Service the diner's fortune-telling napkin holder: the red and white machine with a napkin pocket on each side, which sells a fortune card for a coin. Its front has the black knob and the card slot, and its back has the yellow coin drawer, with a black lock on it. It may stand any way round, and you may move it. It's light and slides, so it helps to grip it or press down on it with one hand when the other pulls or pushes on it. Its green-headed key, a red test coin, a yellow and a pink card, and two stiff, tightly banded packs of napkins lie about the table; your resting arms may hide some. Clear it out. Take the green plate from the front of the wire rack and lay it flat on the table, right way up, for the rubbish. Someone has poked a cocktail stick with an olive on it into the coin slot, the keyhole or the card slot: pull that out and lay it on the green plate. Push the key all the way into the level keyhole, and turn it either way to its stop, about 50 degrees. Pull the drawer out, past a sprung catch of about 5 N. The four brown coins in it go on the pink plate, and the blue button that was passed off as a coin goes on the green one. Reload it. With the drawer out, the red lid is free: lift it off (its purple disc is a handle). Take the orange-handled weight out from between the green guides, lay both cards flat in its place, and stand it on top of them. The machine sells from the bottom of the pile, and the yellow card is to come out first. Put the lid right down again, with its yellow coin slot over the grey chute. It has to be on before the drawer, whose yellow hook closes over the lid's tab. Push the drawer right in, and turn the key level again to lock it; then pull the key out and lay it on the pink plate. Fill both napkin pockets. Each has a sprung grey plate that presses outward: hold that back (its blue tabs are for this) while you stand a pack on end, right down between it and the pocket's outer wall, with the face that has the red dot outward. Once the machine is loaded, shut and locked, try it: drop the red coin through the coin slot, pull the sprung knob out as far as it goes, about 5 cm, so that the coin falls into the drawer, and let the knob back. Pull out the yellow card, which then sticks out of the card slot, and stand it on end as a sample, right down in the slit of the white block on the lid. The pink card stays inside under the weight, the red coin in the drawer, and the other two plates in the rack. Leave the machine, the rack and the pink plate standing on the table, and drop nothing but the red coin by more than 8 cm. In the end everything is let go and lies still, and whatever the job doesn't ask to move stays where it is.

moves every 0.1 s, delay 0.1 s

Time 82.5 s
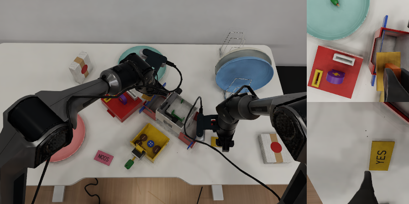C564 R564703314518598499512499599055 L501677350514595528589500455010

R508534499
R507529498
R506523498
R505515498
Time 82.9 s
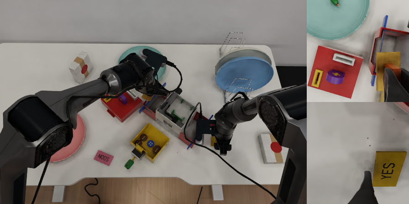C564 R566713314518598499513498599055 L501677350514595528589500455010

R504509498
R504506498
R504506497
R504506497498501500474
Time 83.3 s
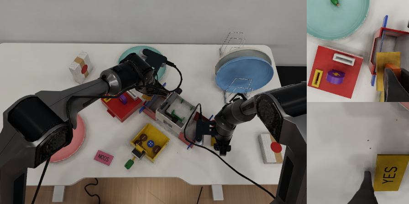C564 R566714314518598500513498599056 L501677350514595528589500455010

R504506497498501500474
R503506498499501500487
R502505498499501500495
R502505498499501500495
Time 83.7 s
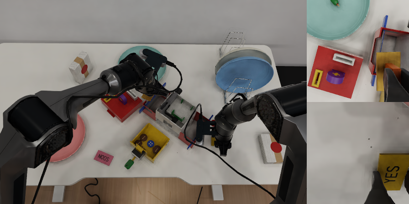C564 R566714314519598499513498599035 L501677350514595528589500455010

R502505498499501500495
R502493498499501500505
R502480498
R503470498
R503463498
R503474496
R502486495
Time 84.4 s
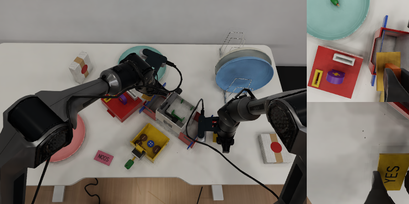C564 R566706315518598501513497599035 L501677350514595528589500455010

R502495496
R502498497
R502498497
R502498497
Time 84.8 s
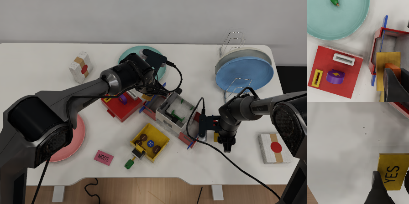C564 R566704314518598500513498599035 L501677350514595528589500455010

R501498498
R501499499
hold
hold
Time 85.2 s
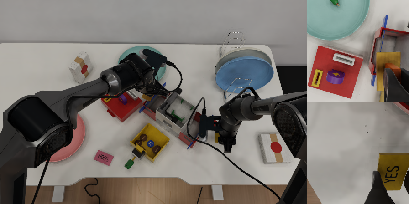C564 R567704314518598499514499599035 L501677350514595528589500455010

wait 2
R500485500 L490500507500498500491
R500470500 L480500513500495500491
R500460500501500501500 L473500518500493500491
R496460502501497501500 L467500521500491500491
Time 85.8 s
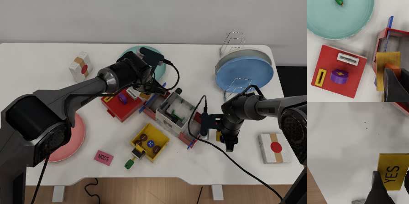C564 R567696313518598499514499599035 L497677353513595529591500459010

R491462506501494501500 L465500522500491500491
R491472507501493501500 L472500518500493500491
R485481510501489500500 L472500518500493500491
R480488513501485500500 L470500519500492500491
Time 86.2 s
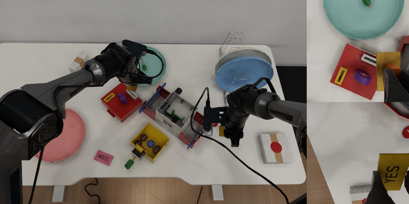C564 R566687314518598500509498600035 L486677359510595530595501468010

R481492513501486500500 L474499517500493500491
R478495516501483500500 L485499511500496500491
R474497518500480500500 L495499506
R470498520500477499500 L502499502
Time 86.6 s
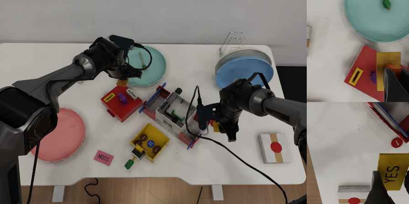C564 R559683319517598505490497599035 L478677363507595531597501475010

R469499520500476499500 L502499501
R469500519500476499500 L502499501
R469500519500475499500
R469499519500475498500
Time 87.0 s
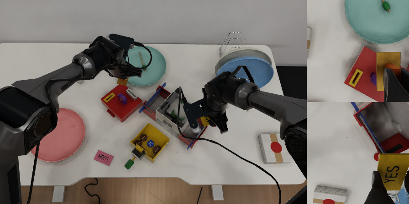C564 R550682325515598509464497593035 L479676364508594532597501475010

R469499520500475498500 L500502499
R469499520499475498500 L500502499
R470499520500475498500
R471500518500476498500
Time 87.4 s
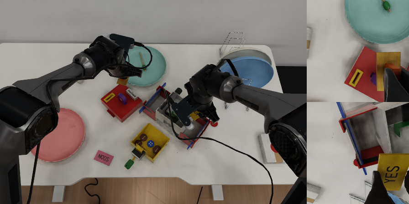C564 R541681332513598513440497580035 L478677364507595531597501475010

R473500516500478499500
R478501512499483499500
R483506509501487499500
R485510507502490499500
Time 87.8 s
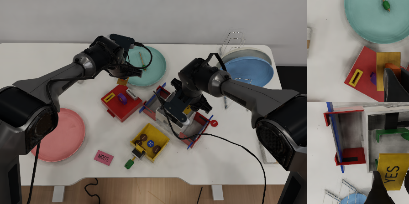C564 R535681336511598515427498568035 L479677364507595531597501475010

R488510505502493499500
R491510505502495500500
R494510506502497500500
R495511506502497500500
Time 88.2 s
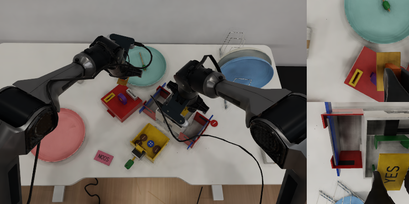C564 R533683336511598515423499564035 L479677364507595531597501475010

R496513505
R497513504
R498512503
R498510502
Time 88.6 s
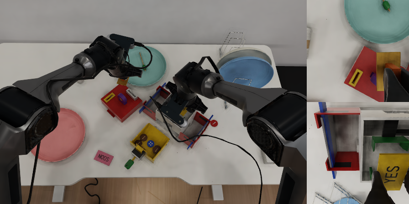C564 R532686337510598516422498563035 L479677364507595531597501475010

R498507502
R498506502
R498505502
R498505502
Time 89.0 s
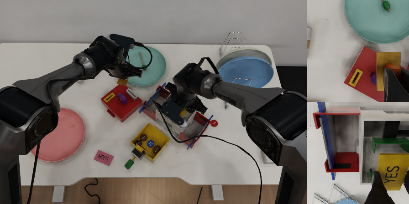C564 R532687337511598516422498563035 L479677364507595531597501475010

R498504501
R498502501
hold
hold
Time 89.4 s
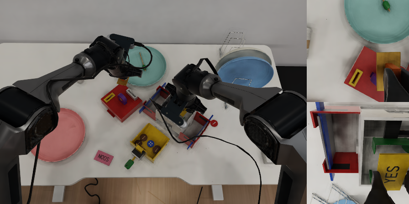C564 R532688337511598517421498562035 L479677364507595531597501475010

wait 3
R499501499499501501500
R498502498499502502500
R498505499
R499507499
R500507499
R501508499
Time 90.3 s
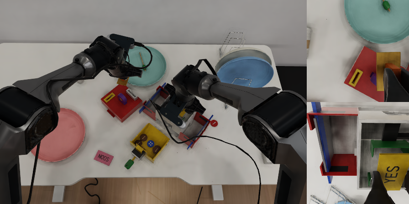C564 R532689338510598517421497562035 L479677364507595531597501475010

R501509499
R501507498
R501508498
R501509499
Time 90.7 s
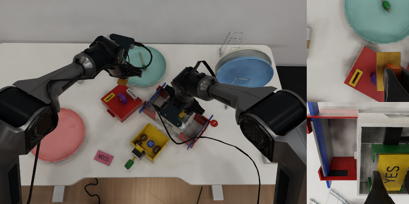C564 R531691337510598516422498562035 L479677364507595531597501475010

R501508500
R501509500
R501510500
R501508500
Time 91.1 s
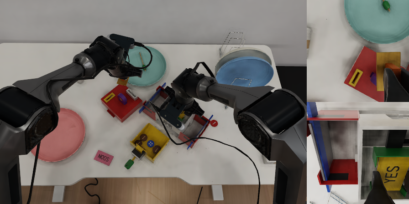C564 R532693337510598516422498563035 L479677364507595531597501475010

R501505500
R501503500
R501502500
hold
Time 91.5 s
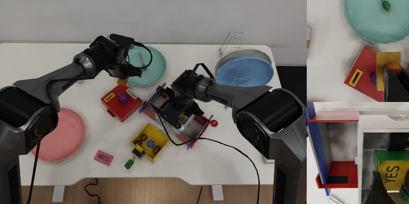C564 R532695337510598516422498563035 L479677364507595531597501475010

hold
R500501500500500500514 L501485499
R500501500500500500509 L502470498
R501501499 L502470498
R502502498 L502462498
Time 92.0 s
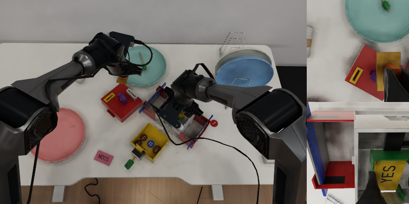C564 R531695338509598517422496562045 L479671364507595530597501475010

R502502497 L501459498
R502501497 L500465498
R501482497 L500461498
R499462496 L500456497
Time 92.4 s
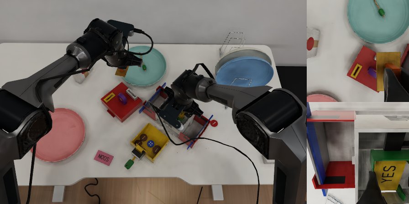C564 R531695338509598517422496562045 L479662364507595531597501475010

R491453494499504501500 L501466497
R482449496501507504500 L501479497
R468459493502513507500 L501492498
R460469490502518509500 L501497498
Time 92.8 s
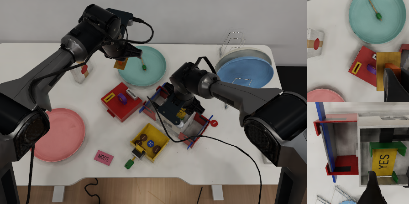C564 R529684335510598514425498566045 L479653364507595531597501475010

R467478493502515508500 L501497499
R465479493502516508512 L501497499
R462479492502517509512 L501497499
R468482493502515508506 L500497499
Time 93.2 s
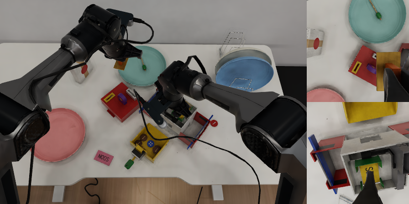C564 R517679332506599514440492580055 L479653364507595531597501475010

R465484491501516508500 L500498500
R462485489500518508500
R468487492500515507500
R466491488500516507500
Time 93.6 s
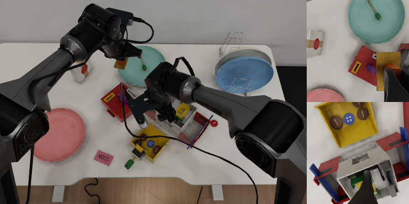C564 R507676328502599514457488589056 L479652364507595531597501475010

R463493486499518508500
R469494489500515507500
R467497486499515507500
R465500484499517508500
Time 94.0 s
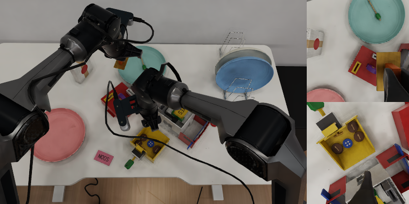C564 R498677323500599512472488595056 L479652364507595531597501475010

R469500487499515507500
R468503485499515508500
R465506485499516509500
R466506486499515508500
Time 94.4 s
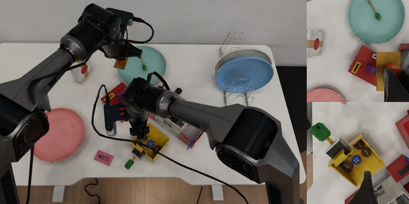C564 R490682317498599510490490599056 L479652364507595531597501475010

R465509484499516508500
R464511482499516509500
R465511483499516509500
R464512482498516509500
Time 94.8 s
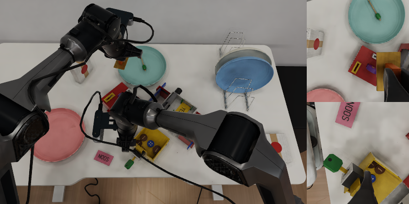C564 R483687311496600509506492599056 L479652364507595531597501475010

R464512482498516509500
R465510483498515509500
R472504489499510507500
R475501492500509507500
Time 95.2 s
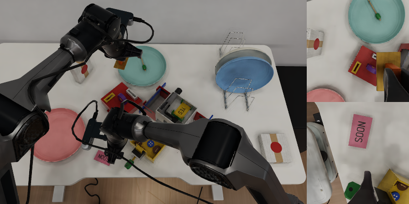C564 R475695304493600507523495597056 L479652364507595531597501475010

R477500493500508506500
R477499493500508507500
R479498494500506506500
R481497496500505506500
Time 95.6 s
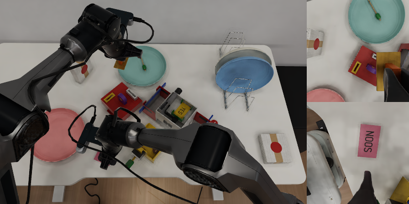C564 R470699301491599506532497595056 L479652364507595531597501475010

R482496497501505506500
R482495497501504505500
R482495497501504505500
R483494497500503505500
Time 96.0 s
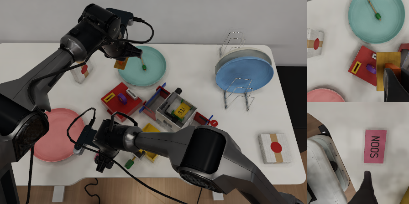C564 R468700299490599506536498593056 L479652364507595531597501475010

R485493498501503505500
R486492500501502505500
R487491501501501505500
R489490502501500504500
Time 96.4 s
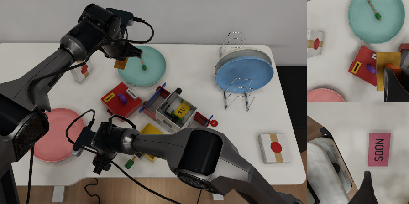C564 R467701298489599506539499592056 L479652364507595531597501475010

R489490502501500504500
R489490502501500504500
R490490502501500504500
R492492501501500503500
R494494501
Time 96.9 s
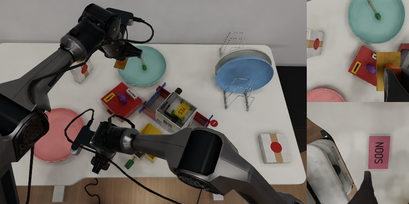C564 R465701299487599506539499592056 L479652364507595531597501475010

R495495500
R497496500
R499497500
R499498501
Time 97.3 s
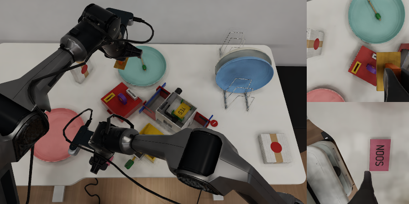C564 R464700299486599507539499592056 L479652364507595531597501475010

R500498501
R500498501
hold
hold
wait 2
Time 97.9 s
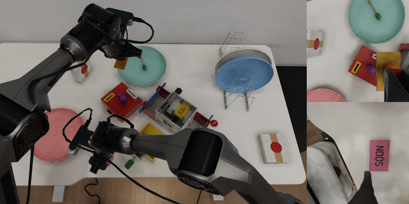C564 R464699299486599507539499592056 L479652364507595531597501475010

R497515501
R493529502
R493532502
R497537502
R498537503500501499500
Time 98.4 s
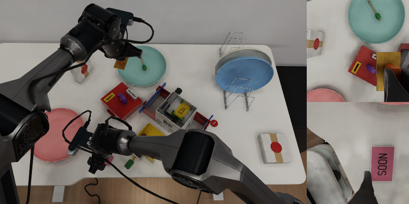C564 R462705299485599507539499592056 L479652364507595531597501475010

R498531504
R499526503
R501517503
R502511503
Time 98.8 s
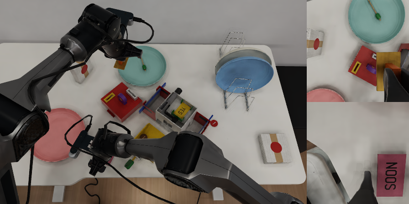C564 R460713299484599507540500592056 L479652364507595531597501475010

R503508503
R504507502
R504508502500500498474
R504508502500500498474
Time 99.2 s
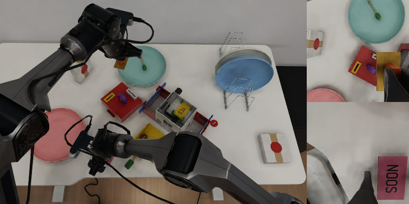C564 R460714299484598507540500592050 L479652364507595531597501475010

R504507502500500498487
R504505501500500498495
R504505500500500498495
R504505499499499498495
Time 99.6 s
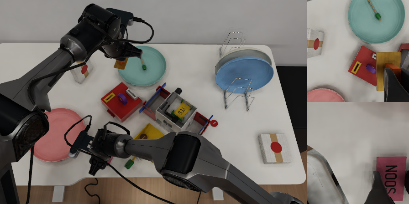C564 R460714300484598508540500592035 L479652364507595531597501475010

R504492498499499498505
R503479497
R503468497
R501457498
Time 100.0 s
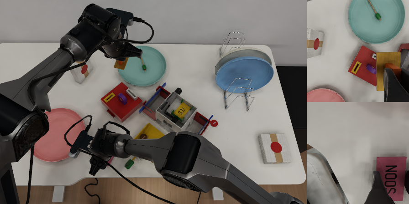C564 R461713300486599507540499591035 L479652364507595531597501475010

R498464500
R497475500
R497485499
R498489499
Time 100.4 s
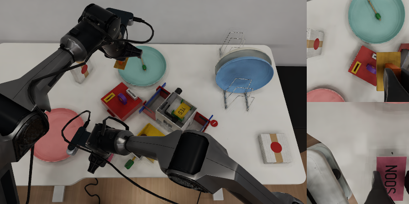C564 R461706300487599507540499591035 L479652364507595531597501475010

R497488499
R497488499
R498490499
R498494499
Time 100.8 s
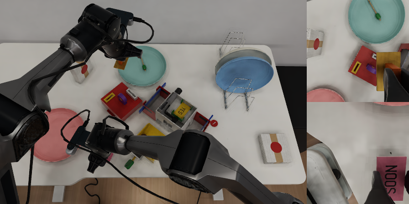C564 R461704300486599507540499592035 L479652364507595531597501475010

R500498498
R500500498
hold
hold
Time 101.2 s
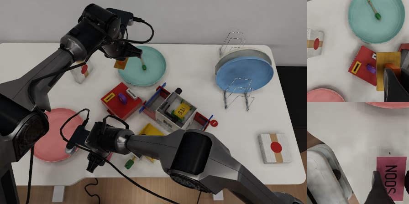C564 R461703300486599507540499592035 L479652364507595531597501475010

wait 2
R508492506500506500500 L486500505500497500491
R516483513500513500500 L472500510500494500491
R518481516500515500500 L468500512500493500491
R521479520500518500500 L463500513500491500491
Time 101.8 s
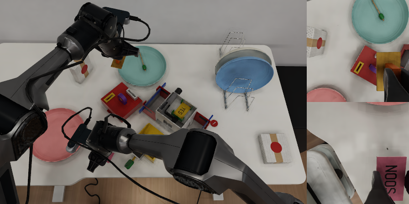C564 R463700300486599507546500589035 L475652365506595531597501478010

R525478523500519500500 L461499514500491500491
R522482519500516499500 L469499511500492499491
R522480520500517499500 L467499511500492499491
R524478521500518499500 L463498513500491500491
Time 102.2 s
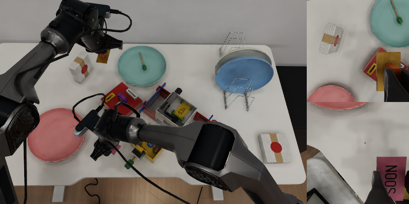C564 R469693306488599509562501579035 L463652370503595531599501488010

R521482517500515499500 L469498511501493500491
R524480520500517499500 L481498507501496500491
R526477521500519499500 L492499503
R522482518500516499500
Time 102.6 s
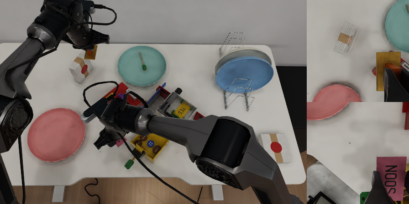C564 R475684312490599510576501565035 L454652372501595531600501495010

R524480519500517499500
R527479520500519499500
R522484517500515499500
R524485518500518499500
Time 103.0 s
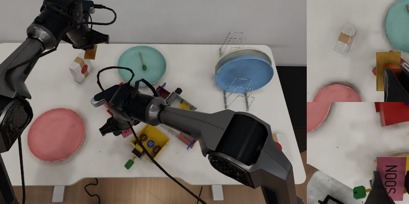C564 R481678317491599511586502551035 L454652372501595531600501495010

R527485519500520498500
R531485521500523498500
R534486521501525498500
R535491520501525498500
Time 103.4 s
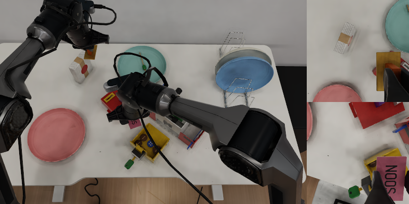C564 R488673323495599512595501532035 L454652372501595531600501495010

R536496518501525498500
R536502516501525498500
R537505515501525498500
R536509514501525498500
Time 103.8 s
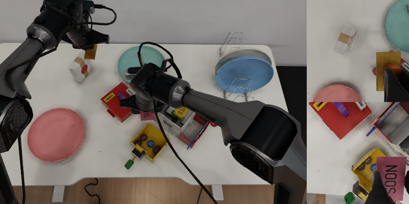C564 R500671328501599513600499501035 L454652372501595531600501495010

R536511514502525498500
R536512514502525498500
R535513515503524499500
R535513515503524499500
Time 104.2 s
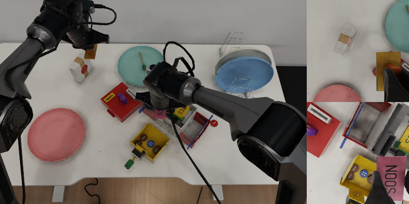C564 R512675331507599512596496474035 L454652373501595532600501495010

R534513514503524499500
R534512514503524499500
R532512513503522499500
R524509511502517499500
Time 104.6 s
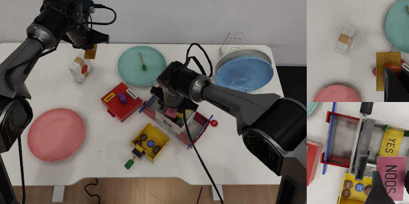C564 R521679334511599511588495452035 L454652373501595532600501495010

R518510509502513499500
R514512507502510499500
R513515506501508498500
R511513505501505498500
